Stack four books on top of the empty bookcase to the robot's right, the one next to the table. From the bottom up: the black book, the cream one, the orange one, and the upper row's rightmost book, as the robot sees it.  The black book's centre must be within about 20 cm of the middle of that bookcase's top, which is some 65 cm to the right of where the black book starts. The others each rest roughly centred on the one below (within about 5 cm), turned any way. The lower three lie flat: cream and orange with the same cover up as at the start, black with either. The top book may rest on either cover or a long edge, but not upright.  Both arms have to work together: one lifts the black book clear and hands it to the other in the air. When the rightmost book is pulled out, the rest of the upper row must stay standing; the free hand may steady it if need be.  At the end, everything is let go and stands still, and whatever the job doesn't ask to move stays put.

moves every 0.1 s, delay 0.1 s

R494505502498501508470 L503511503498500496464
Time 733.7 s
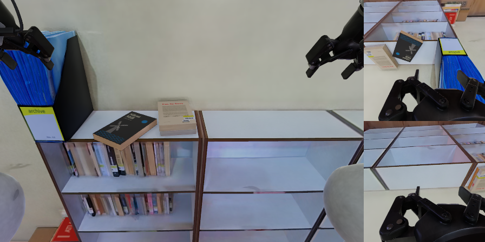C530 R591538373498588547400496502087e576493225 L409534372500586551400499501087e422495220

R488510505497503516470 L507522506496499491464
R483514507496504523474 L510532509495499487468
R480516509495504527484 L513537512494499484478
R479516510494504528493 L515538515495499483488
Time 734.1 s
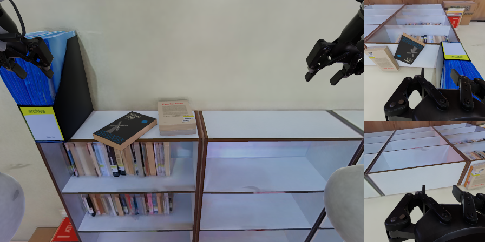C530 R588541374487588545402483504061e578492226 L410540372505588548400505500059e421493222

R479515511494504529500 L516538516495499482500
R479513512495505528500 L516537516495499482500
R480512513495505528500 L515537516495499483500
R480511513495505528500 L515536516495500483500
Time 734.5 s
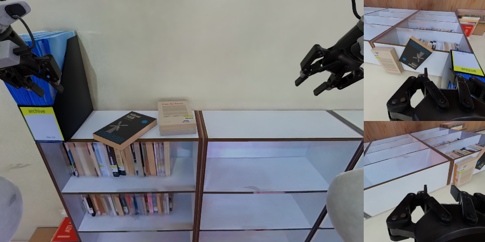C530 R582547376464584540410457510058e585488231 L413552375518589542402522497052e415487228

R480512513495505528500 L514536516495500484500
R481513513495505528500 L514536516495500484500
R481513513496505528500 L513536516495499484500
R481514512496504527500 L513536516495499484500
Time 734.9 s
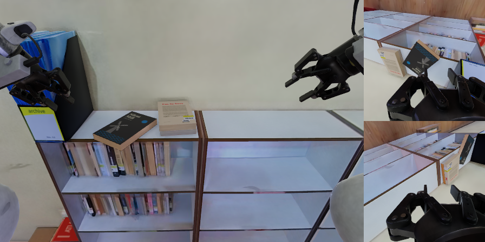C530 R575551379442572538429432519058e594485237 L418564378534587536408539494052e408481238

R481513511496504526500 L512535516496499484500
R481513511495505526500 L511534515496499485500
R481512511494505525500 L510532515497498485500
R480512511493505525500e520491530 L509530515498498486500
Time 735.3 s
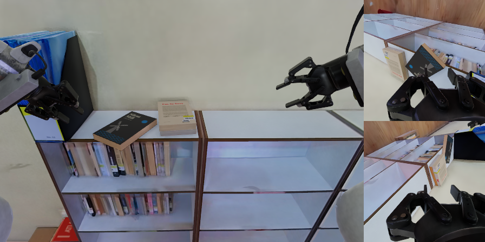C530 R570555381428558537447419525058e601483243 L421573380546583533415551490052e402477248

R480512511493506524500 L508528516498497486500
R480512511492506524500 L507526516499497487500
R479512510491506523500 L506524516500497487500
R479511510490505523500 L506522515501496487500
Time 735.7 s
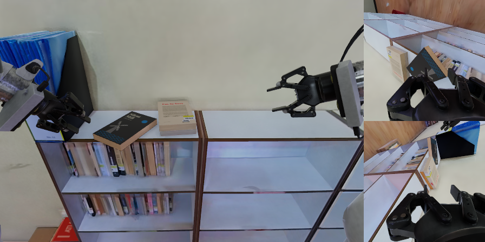C530 R563558384417542537471411535058e607481251 L424582381557576532424563486052e396475258

R478509509489505523500 L505521515501496487500e489495540
R477508508488505523500 L505520514502496488500e490496538
R477507508487505523500 L504519514502495488500
R477506508487505522500e503490540 L503518513502495489500
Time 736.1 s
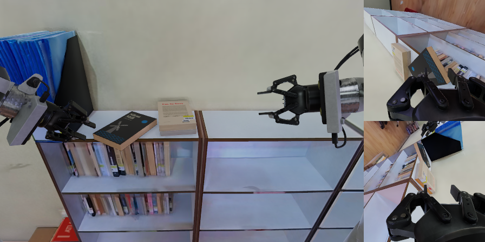C530 R556562386412528538493412547058e612479261 L427589383566566535435574483052e391474267

R477506508486505522500e500490541 L504516512503495489500
R476507508485504521500 L504514511504495488500
R476507508484504520500 L504512511505494488500
R475506508483504520500 L504510510506494488500
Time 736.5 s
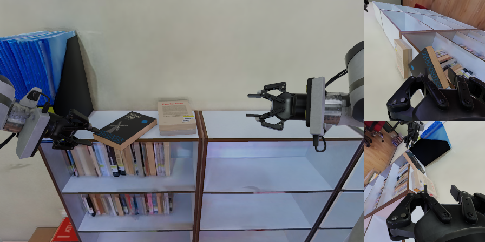C530 R548564387409514539514421560058e613477272 L428595385571558540445581481052e387475275

R475505509482504519500 L505507509507493487500
R475504509481504519500 L506504509508493487500
R475504509480504519500 L507501509508492486500e469519506
R474503508479504519500 L507498509509491485500e465523501
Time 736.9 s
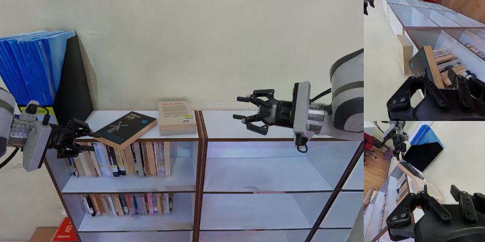C530 R540566389409504541529437572058e612475283 L429599385573549547455587480052e381478279

R474503508478504519500 L507497508510491485500
R473503507477503518500 L507497506511491486500
R473503507477503518500 L508497505511490486500
R473503507477503518500 L509497504511490485500
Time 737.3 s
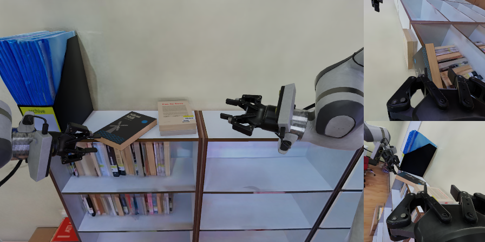C530 R531567390410497543540459582058e609474292 L430601386574537556466593483052e372484280

R473503507477503519500 L510498504510490485500
R473503507477503519500 L510498504510490485500
R474503506477503518500 L509498505510489485500
R483501505484503513500 L508497505509492488500
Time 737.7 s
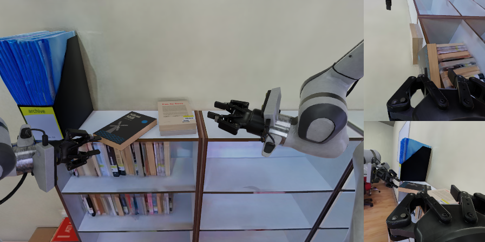C530 R521569392412492546547490588058e605474301 L431602386571522567481597488052e362494277

R485500505485503512500 L507497505508492489500
R488499506485503512500 L506497505508493490500
R488499506485503513500 L505497505507493491500
R491498505489502510500 L504498505505494493500
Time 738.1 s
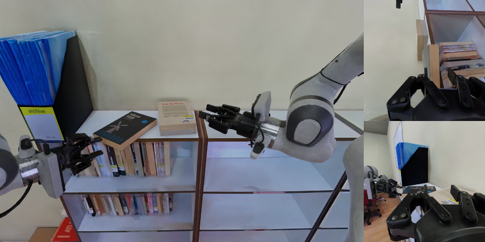C530 R515571392413491549548506587058e603474305 L432602386569512572490599493052e355502275

R492496505490502510500 L504498506505495494500
R494495506491503510500e520510508 L503498506505495495500
R494495506491503510500e522512509 L503498505505495495500
R493495506491503509500 L502499505504495495500
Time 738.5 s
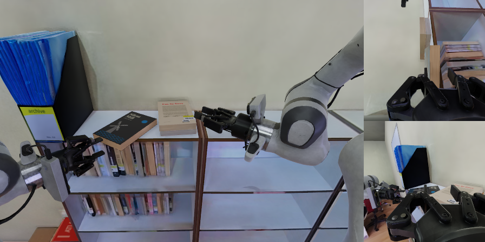C530 R512571392414490549548516586058e604475308 L433602386566507575494600496052e352508273

R492497506490503509500 L502499505504495495500
R493498506490502508500 L502499506504495495500
R495498506493502506500 L502499506504496496500
R498498507495502505500e518510507 L501498506503497497500
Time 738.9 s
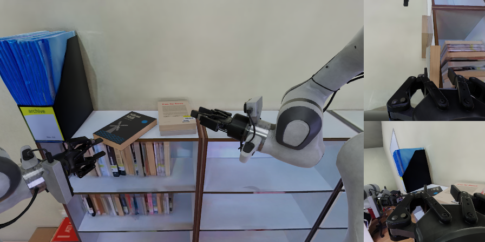C530 R510571392414489550547524585058e606476309 L434602385564503576498600498052e350511272

R501498507497502504500e517509505 L500498506503498498500
R502498508497502503500 L500498506502498499500
R502498508497502503500 L499499506
R501497507498502503500 L499499506
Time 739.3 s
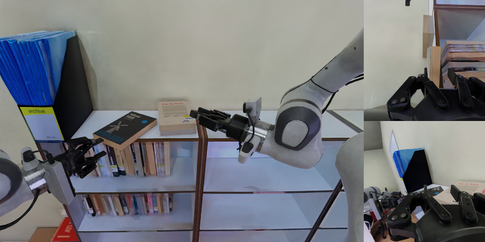C530 R510571392415489551547526584058e607477310 L434602385564502577499600498052e349513272

R501497507498502503500 L499499506
R501497507498502503500 L499499506
R501498507498502503500 L499499506
R501498507498502502500 L500499505
